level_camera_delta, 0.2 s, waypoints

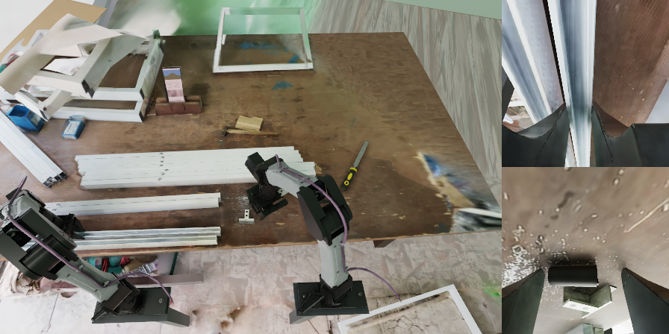R 33 965 421, 1 100 -2, 53 -2 -85, 72. L -575 940 313, 0 100 1, -4 -1 100, 19. Camera 978, 1 85 53, 100 -1 0

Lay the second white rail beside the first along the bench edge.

R498496500500500500459 L500500500500500499508
